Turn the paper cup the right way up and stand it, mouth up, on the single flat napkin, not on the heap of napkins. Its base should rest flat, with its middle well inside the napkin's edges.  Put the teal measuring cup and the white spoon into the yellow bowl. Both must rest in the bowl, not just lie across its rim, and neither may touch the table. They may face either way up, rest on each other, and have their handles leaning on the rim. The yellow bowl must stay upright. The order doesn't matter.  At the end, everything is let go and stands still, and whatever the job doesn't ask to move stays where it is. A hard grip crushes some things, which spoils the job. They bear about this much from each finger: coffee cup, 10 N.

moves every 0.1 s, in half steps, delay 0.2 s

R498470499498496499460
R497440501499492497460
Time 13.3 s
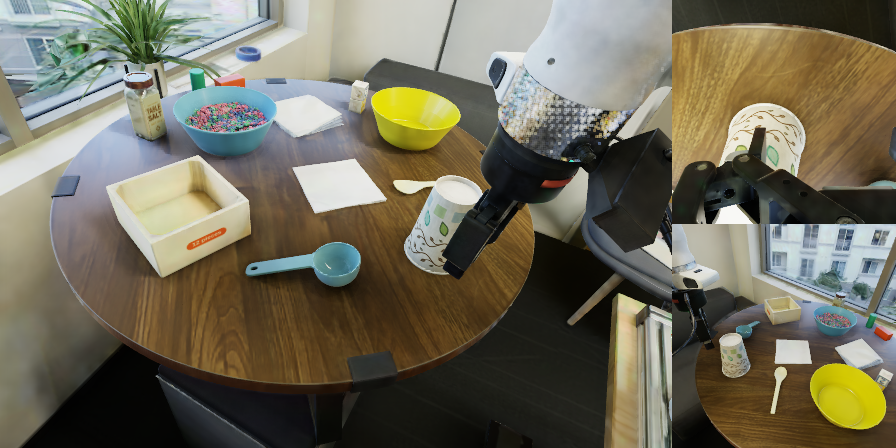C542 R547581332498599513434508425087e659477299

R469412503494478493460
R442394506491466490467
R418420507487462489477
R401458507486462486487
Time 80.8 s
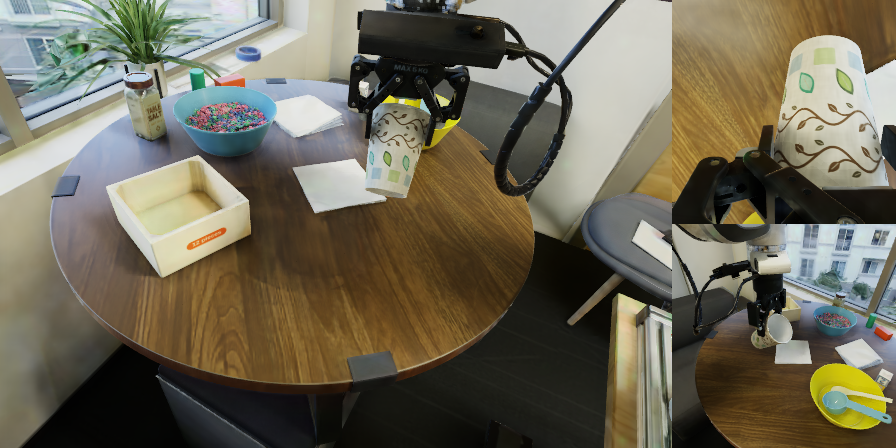C542 R527570374507599511401505515078e632482323

R448482534552504492500
R448488534552506492500
R448490534552506492500
R455490534550506492500
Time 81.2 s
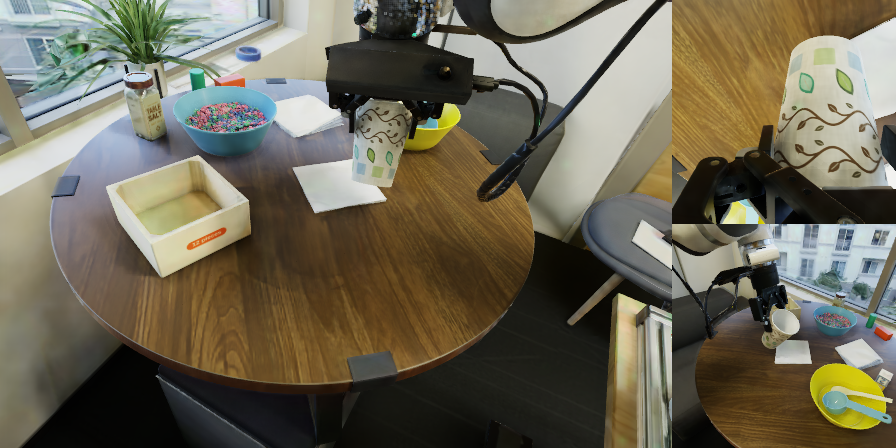C542 R521570378512592537401507514078e627484323

R463488531546508492500
R470484529539508494500
R480476524527510497500
R484472526524510499500
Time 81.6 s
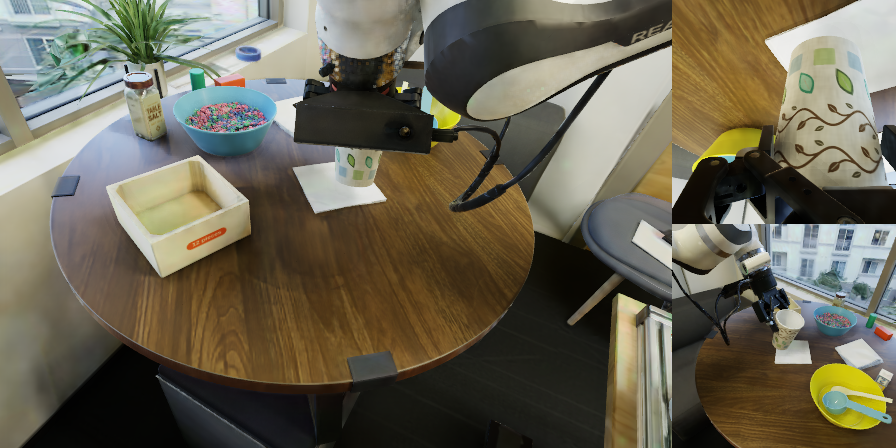C542 R515574381514581557401508514078e621487324

R485468527524510499500
R485468527526510499500
R482472523527510497500
R483474521527508497500
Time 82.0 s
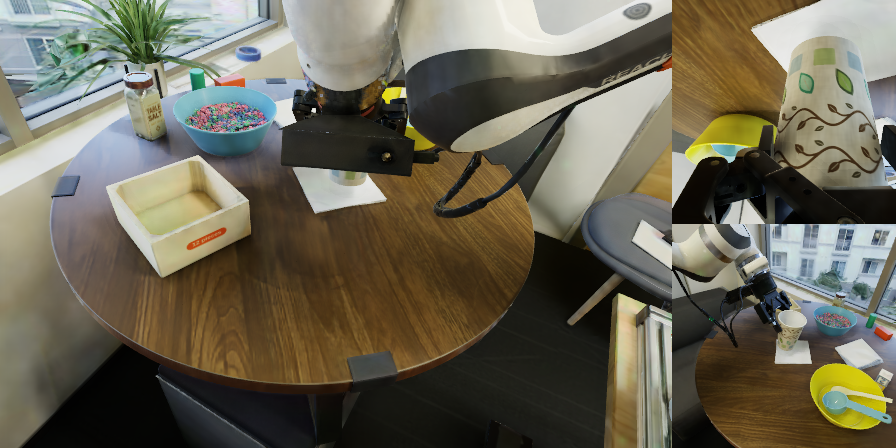C542 R513574383516575564401508514078e617489325

R486474518520508499500
R492470516515510501500
R496466516509510504500
R498462516509510504500
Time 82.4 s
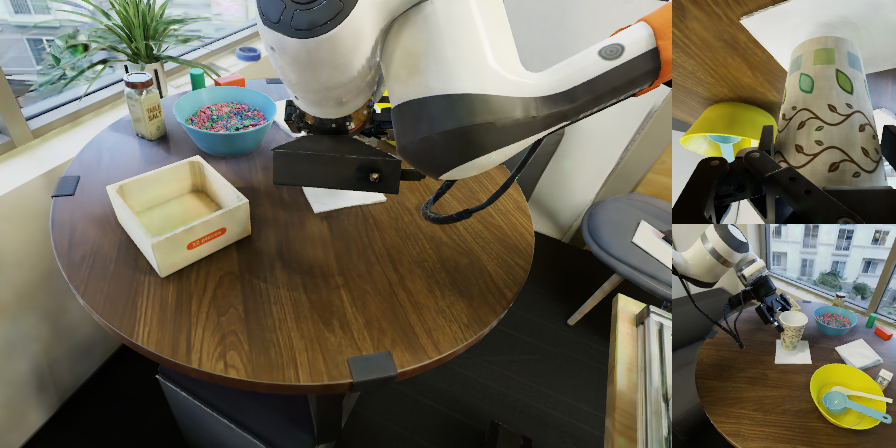C542 R511576384517570570401510514078e614491325

R499462515509510504500
R499462513507510503500
R499470508506508502500
R498480506504506501500
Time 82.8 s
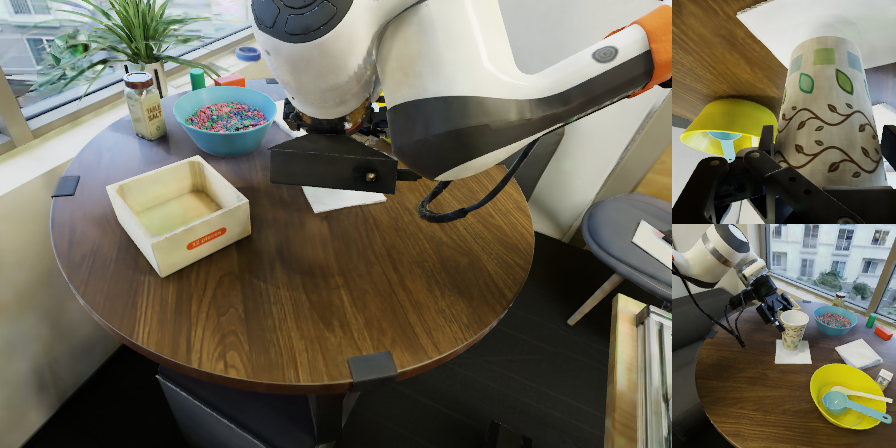C542 R511574385518568571402508517078e613491325

R499494504
hold
R500506500
hold
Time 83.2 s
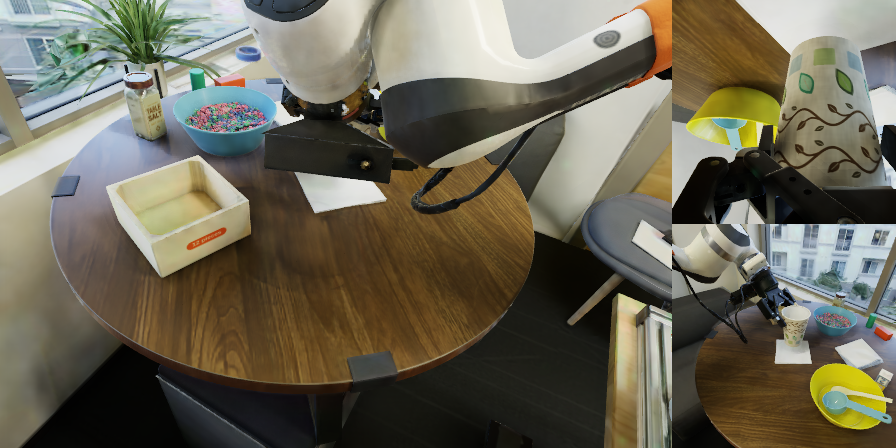C542 R511571386519567572402507520078e613491325

hold
hold
R501496498
hold
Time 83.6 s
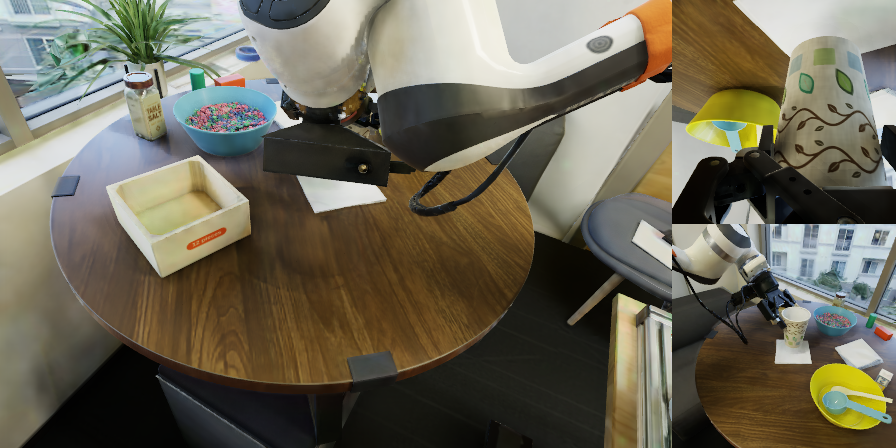C542 R511572386519567572402507520078e612492325

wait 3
R502514501
R502528501
R502538501
R502544501
R502542501
R500538500
R499534502
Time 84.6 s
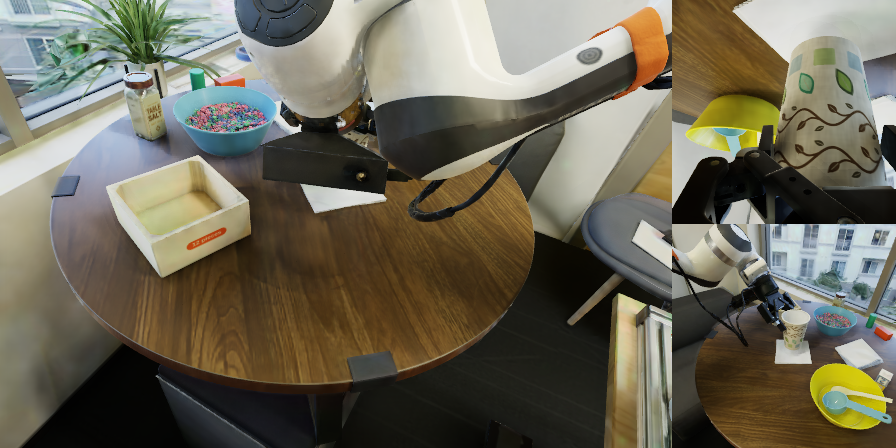C542 R511576386521567572402509520078e611493326

R497526501
R497526501
R496528500
R496528500499496504500
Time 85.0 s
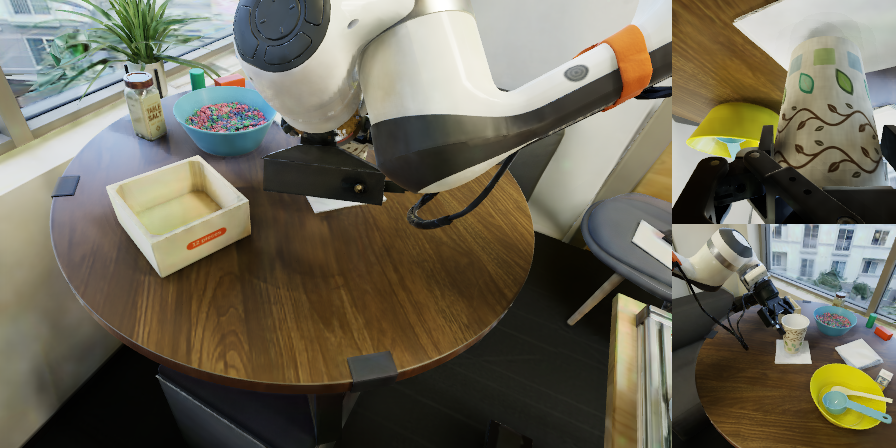C542 R512578386522566572403509521078e610494326

R496526500499496504500
R496520500498496506500
R494516500498496506500
R494514500500496506500
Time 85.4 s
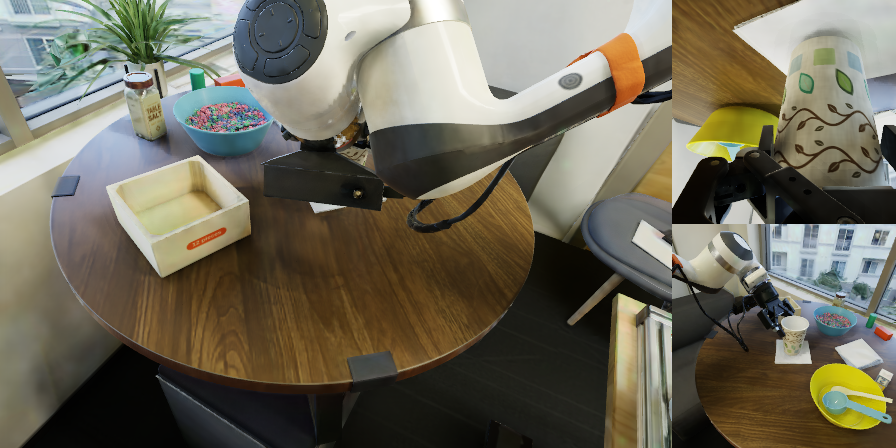C542 R512580386522566572403510521078e609494327

R496514500499496504500
R497512501
R500506500
hold
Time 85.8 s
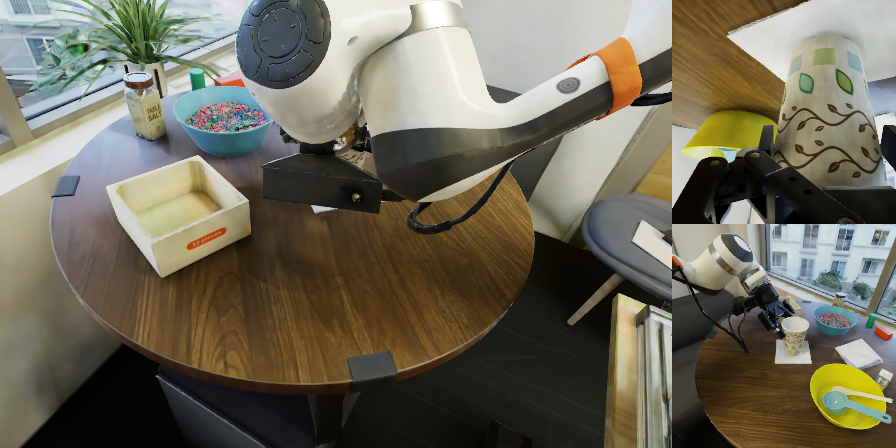C542 R511582386520567571402508520078e609494327

hold
hold
R503498499
R503498499
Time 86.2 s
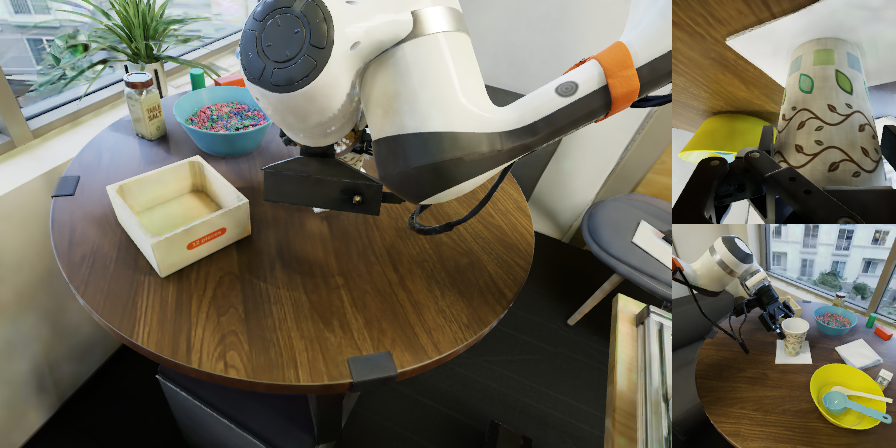C542 R511582386520567571402508519078e609494327

R503498499
R502498501
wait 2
R500498496500500500510
R498500489500500500510
R493500474500500500508
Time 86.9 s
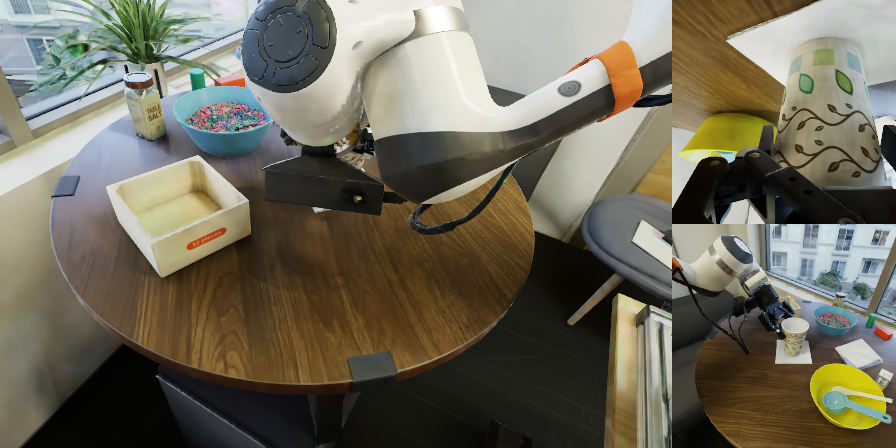C542 R511582386520567572402508519080e610494327

R492500460
R487494439
R487490428
R492486433
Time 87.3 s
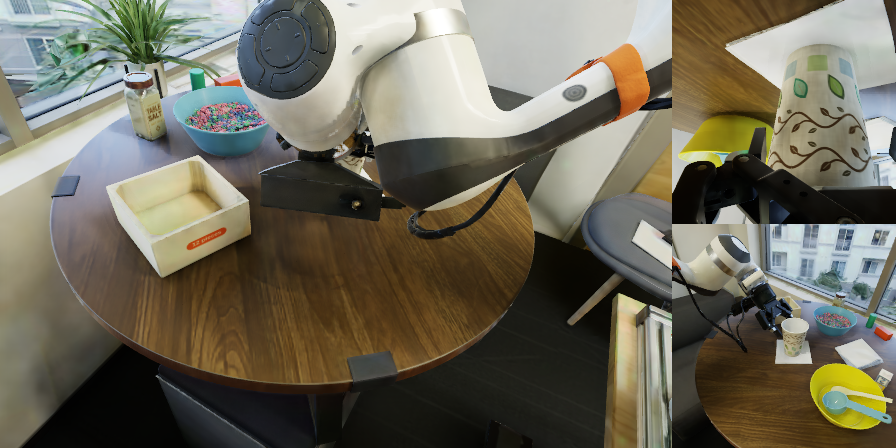C542 R509582382517567572402506518087e609494325

R492460426499506497500
R490436421497506497500
R492444437495508496500
R497460458495506496500
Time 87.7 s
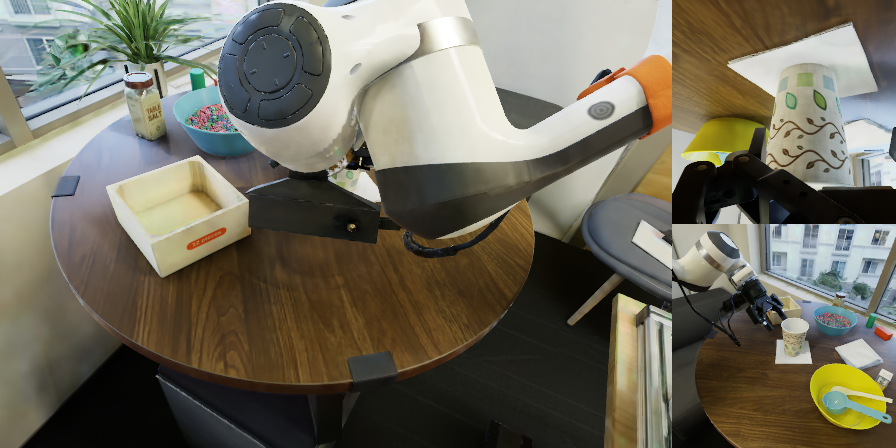C542 R506578372516566574401505516087e609493322

R503484480493506495500
R507500494494506493500
R508504497492506493500
R508504497492506493500
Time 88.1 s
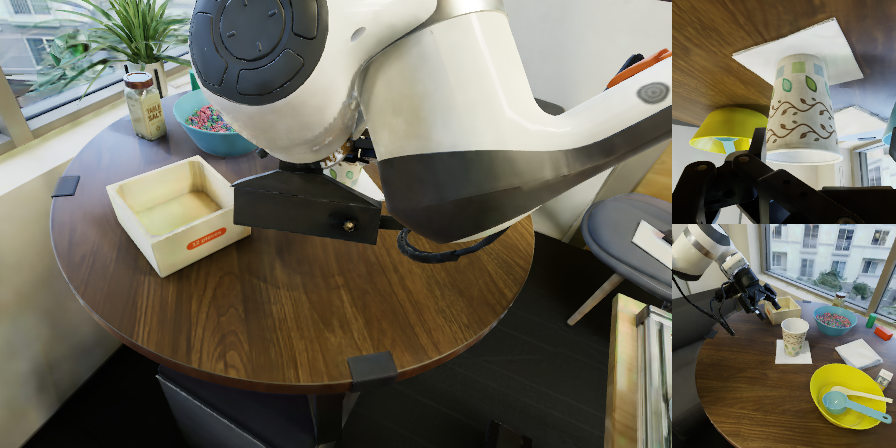C542 R505572367515565574401504516087e609492320

R504504495494504493500
R497504497495502496500
R495506496
R494506498
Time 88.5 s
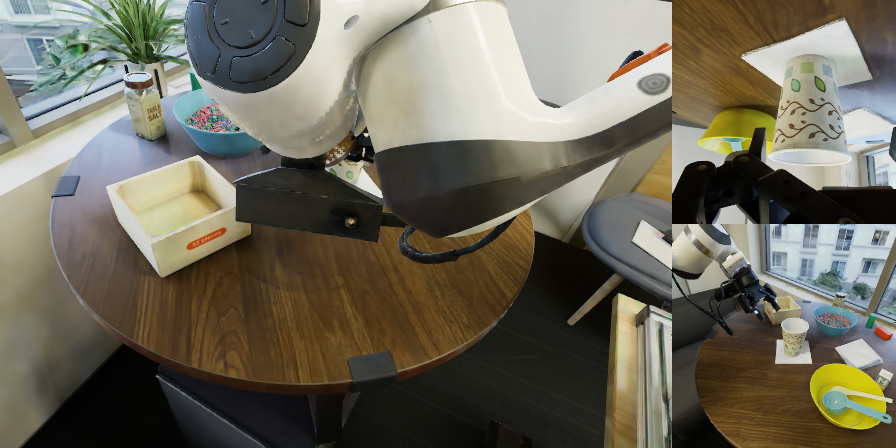C542 R507572367518566573402506519087e609493320

R496504499
hold
hold
hold
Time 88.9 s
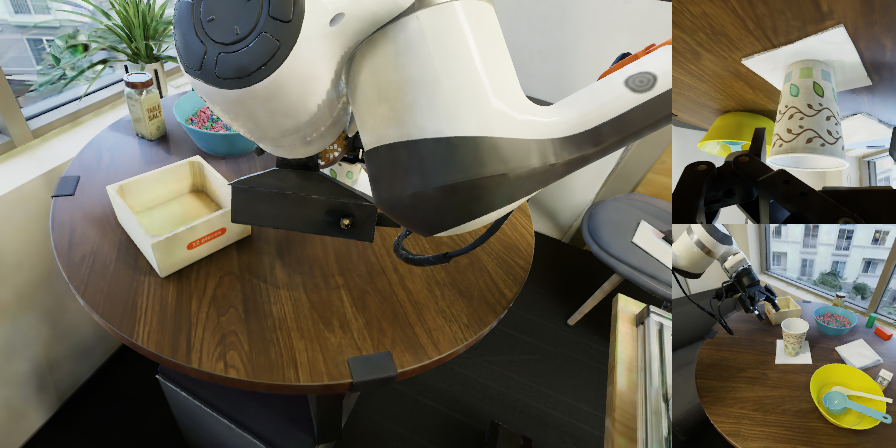C542 R506573367519567572402507519087e608494321

hold
hold
hold
hold
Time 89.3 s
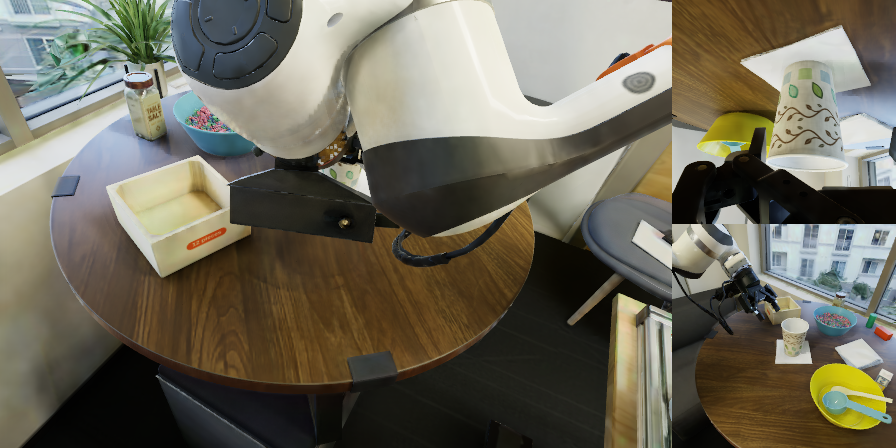C542 R506573366519567572402507519087e608494321

hold
hold
hold
hold
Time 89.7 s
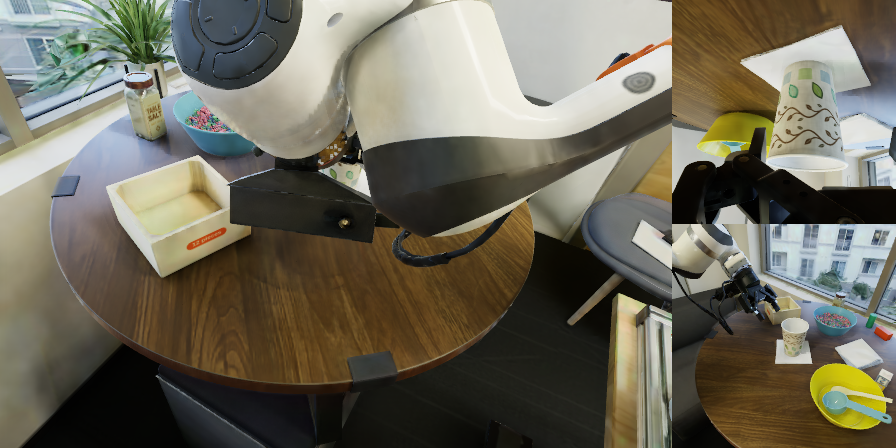C542 R506573366519567572402507519087e608494321

hold
hold
hold
hold
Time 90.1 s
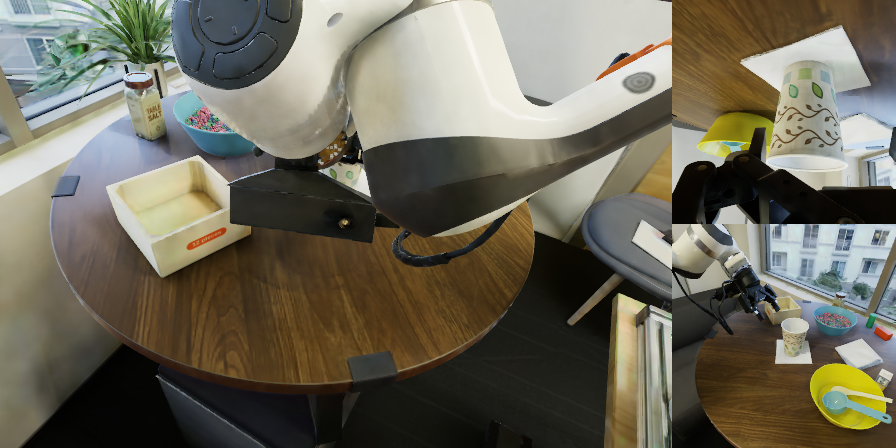C542 R506573366519567572402507519087e608494321

done
